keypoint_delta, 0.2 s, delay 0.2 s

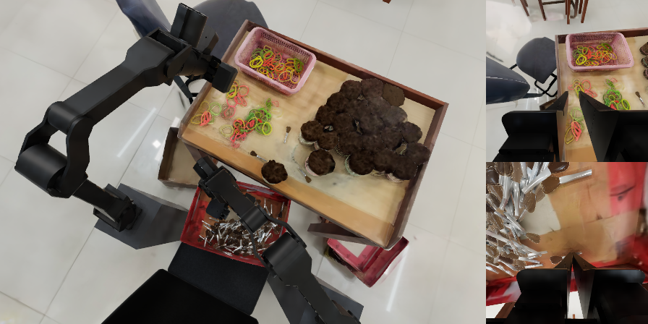R -35 906 113, 6 100 3, -86 4 51, 0. L -73 614 418, 33 80 50, 84 -1 -54, 17. Camera 921, 1 97 24, 100 -1 0

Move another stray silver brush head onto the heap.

R491490487520500494489500521 L500500500504500498496500502
